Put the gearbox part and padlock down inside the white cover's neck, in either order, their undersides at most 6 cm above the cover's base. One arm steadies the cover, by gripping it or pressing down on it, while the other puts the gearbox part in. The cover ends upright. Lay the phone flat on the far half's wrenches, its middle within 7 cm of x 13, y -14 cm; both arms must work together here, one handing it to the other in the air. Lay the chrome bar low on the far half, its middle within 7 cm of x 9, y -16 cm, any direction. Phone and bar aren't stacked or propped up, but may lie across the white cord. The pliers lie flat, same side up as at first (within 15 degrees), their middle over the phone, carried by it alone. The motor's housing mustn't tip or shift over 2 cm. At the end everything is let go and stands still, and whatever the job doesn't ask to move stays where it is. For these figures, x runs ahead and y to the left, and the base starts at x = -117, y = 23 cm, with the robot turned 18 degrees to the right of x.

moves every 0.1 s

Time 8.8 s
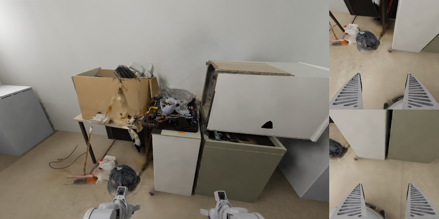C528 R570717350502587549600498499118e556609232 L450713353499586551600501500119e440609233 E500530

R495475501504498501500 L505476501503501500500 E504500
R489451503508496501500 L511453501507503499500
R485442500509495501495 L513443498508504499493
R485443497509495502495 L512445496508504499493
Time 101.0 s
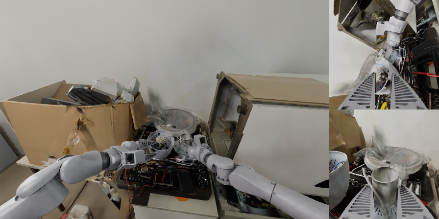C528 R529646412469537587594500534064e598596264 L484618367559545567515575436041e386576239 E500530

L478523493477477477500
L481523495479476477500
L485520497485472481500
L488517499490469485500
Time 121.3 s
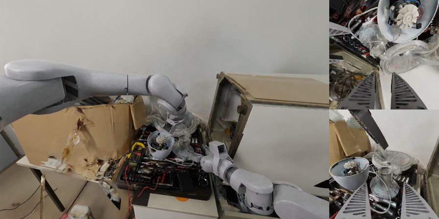C528 R536629380469538587594500534091e621579244 L526605403527572565424474560042e431513318 E500530

hold
hold
hold
hold
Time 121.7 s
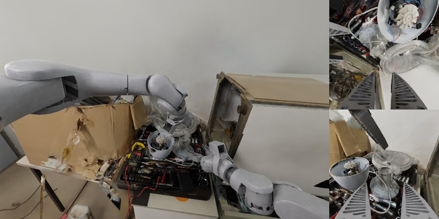C528 R536629380469538587594500534091e621579244 L526605403527572565424474560042e431513318 E500530

hold
hold
hold
hold
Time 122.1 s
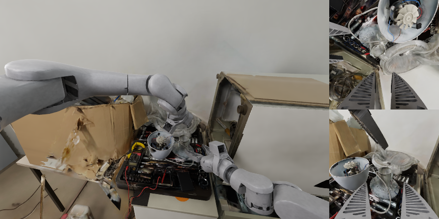C528 R536629380469538587594500534091e621579244 L526605403527572565424474560042e431513318 E500530

done
